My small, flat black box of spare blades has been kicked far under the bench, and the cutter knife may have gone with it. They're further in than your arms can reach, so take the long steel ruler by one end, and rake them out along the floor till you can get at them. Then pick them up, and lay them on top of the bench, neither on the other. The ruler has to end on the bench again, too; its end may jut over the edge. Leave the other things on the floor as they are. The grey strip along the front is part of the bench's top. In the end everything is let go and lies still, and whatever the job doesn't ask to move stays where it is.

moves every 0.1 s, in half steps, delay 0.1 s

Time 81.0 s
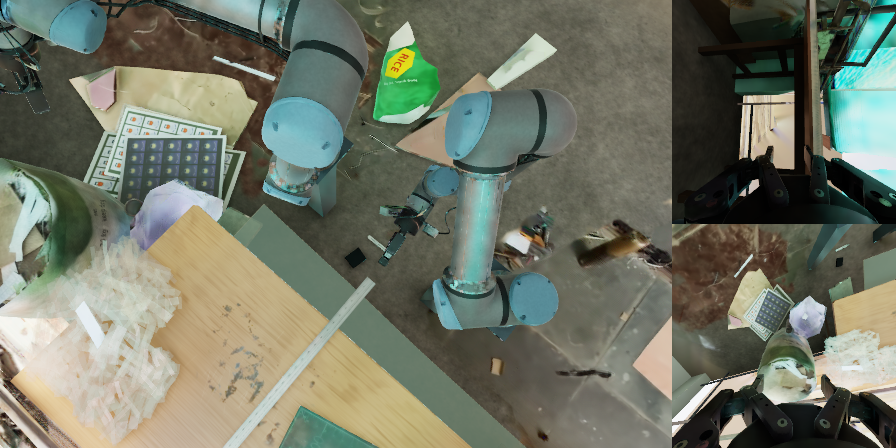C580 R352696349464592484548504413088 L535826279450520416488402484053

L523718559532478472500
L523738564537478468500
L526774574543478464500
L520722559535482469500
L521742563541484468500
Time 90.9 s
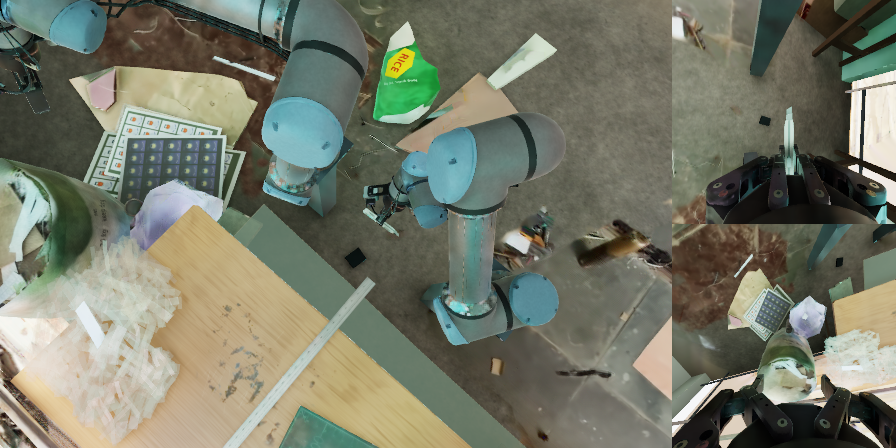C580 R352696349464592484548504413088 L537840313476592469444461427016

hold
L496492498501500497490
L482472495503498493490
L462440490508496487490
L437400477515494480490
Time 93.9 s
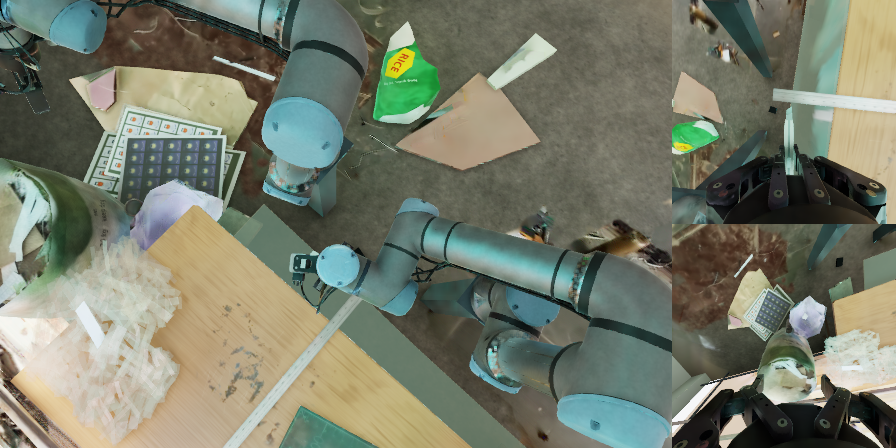C580 R352696349464592484548504413088 L489775266496600505441502419016

L324568356490508492490
L333576344490508492490
L364572362493506493490
L408554398494504494490
L446536437
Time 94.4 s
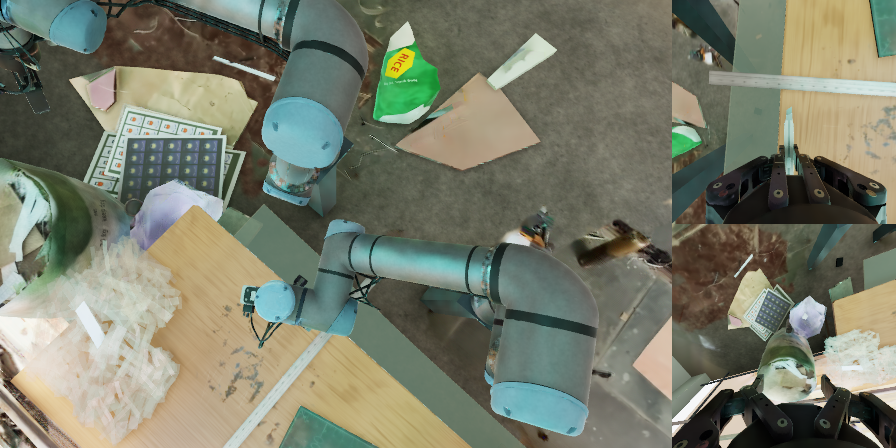C580 R352696349464592484548504413088 L467784247499600501438500421016

L472522466
L487512484
L496508493
L498506497
L500504500
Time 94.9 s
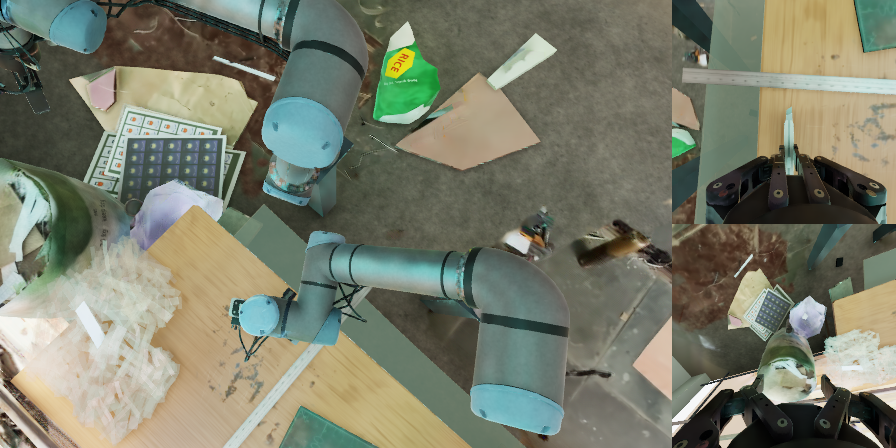C580 R352696349464592484548504413088 L464786243500600500438500421016

hold
hold
L501514502
L501536502
L501548502
L501544502
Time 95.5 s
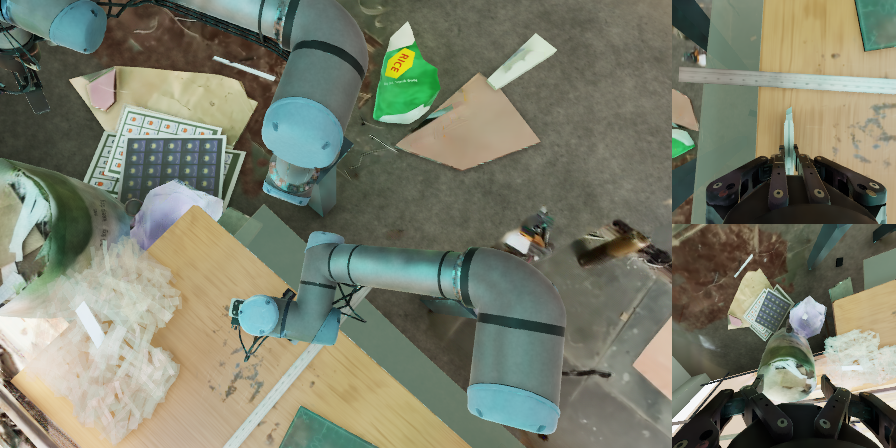C580 R352696349464592484548504413088 L464788243500600500438500421016

L501532502
L501518502
L501510502
L501504502
hold
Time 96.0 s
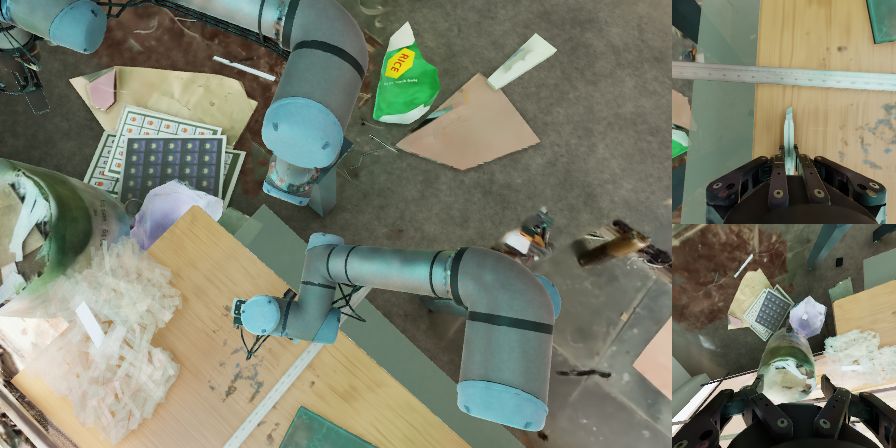C580 R352696349464592484548504413088 L464792243500600500438500421016

hold
L501498502503502501540
L501496502503502501540
L501494502503502501540
L502492499501500502540
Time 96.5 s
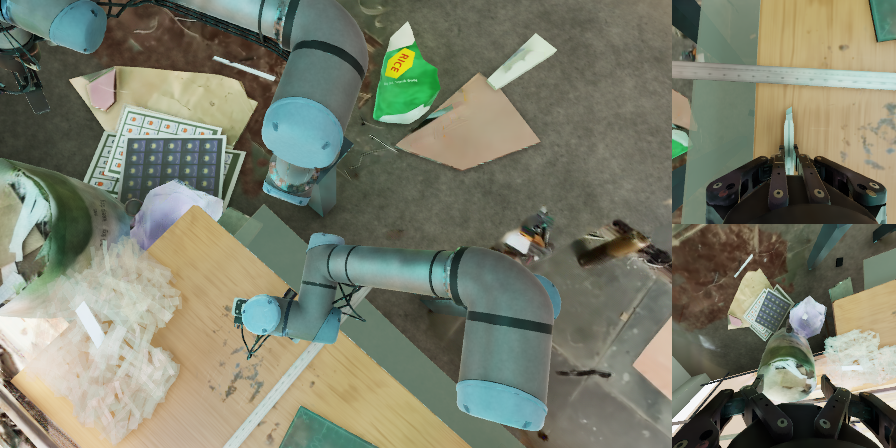C580 R352696349464592484548504413088 L464793244500600500438500422019

L501480497500500500540
L501470497500500500540
L499460498500500500539
L497454499500500500532
L497450499500500500531
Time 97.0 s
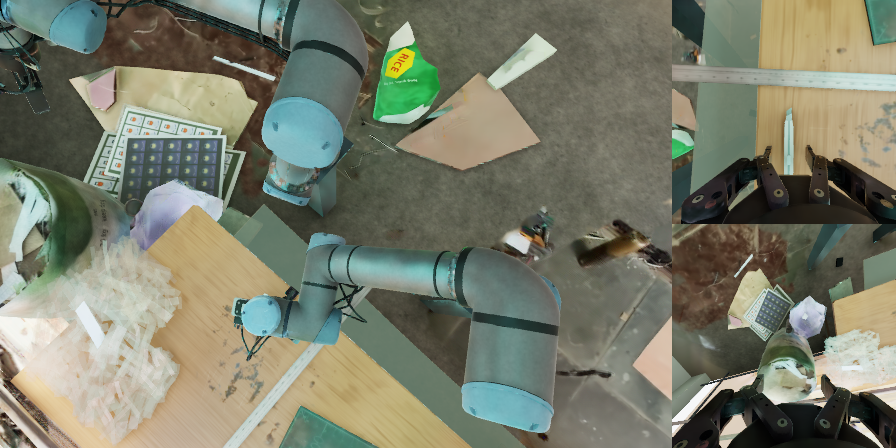C580 R352696349464592484548504413088 L464789244500600501437501422065

L499454498500500500522
L499454498500500500508
L499452498
L499450498
L498448497
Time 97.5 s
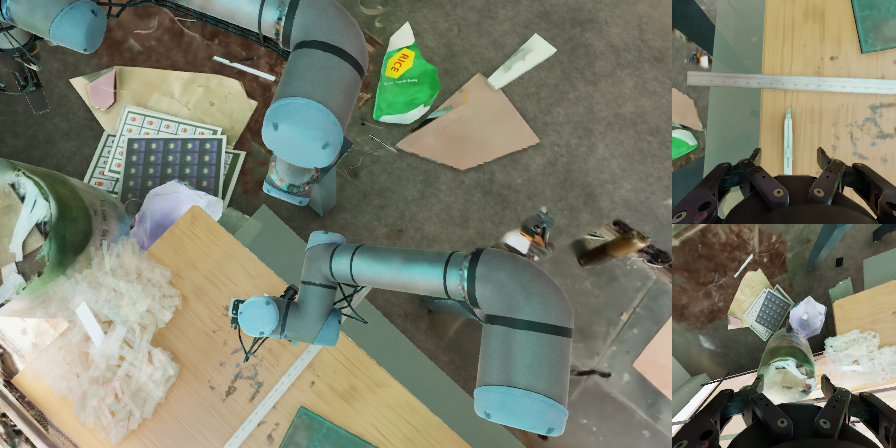C580 R352696349464592484548504413088 L465782244501600501437501422088

L498448497
L496450498
L497462499
L497472499
L499482498
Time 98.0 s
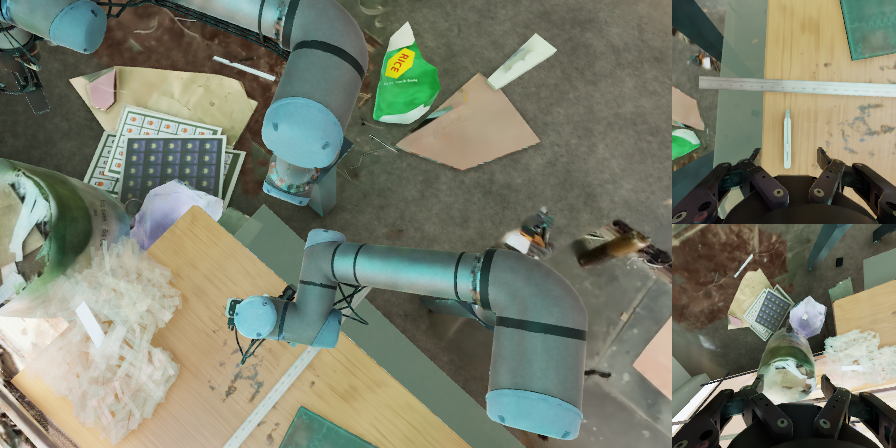C580 R352696349464592484548504413088 L464776244501600501437501422088

L499490498
L499494498
L499496498
L499496498
hold
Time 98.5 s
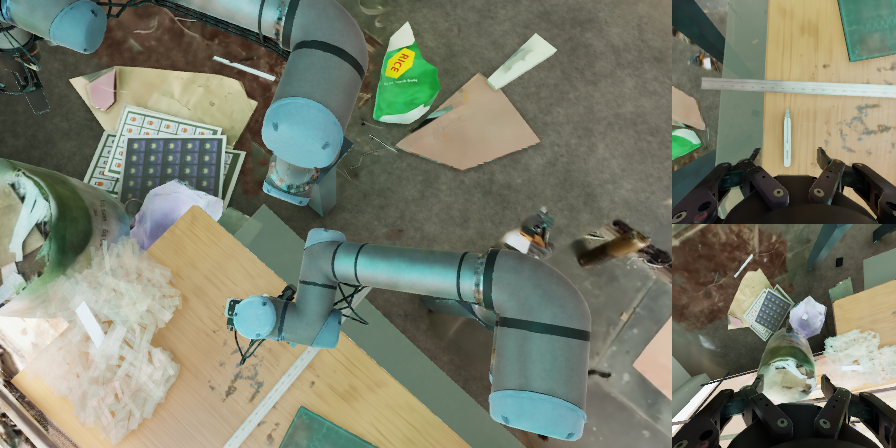C580 R352696349464592484548504413088 L464775244500600501437501422088

hold
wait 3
L518502524502500499500
L573508581509504496500
L651516649516508492500
L733526705523510484500
